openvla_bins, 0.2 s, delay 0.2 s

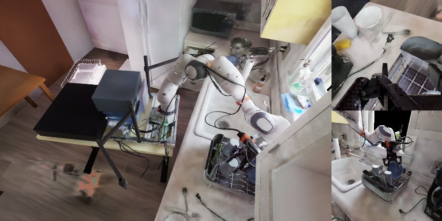R 345 297 864, -64 71 30, -24 -56 79, 61. Camera 1097, 0 -62 -79

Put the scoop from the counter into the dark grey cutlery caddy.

111 133 125 120 157 129 147
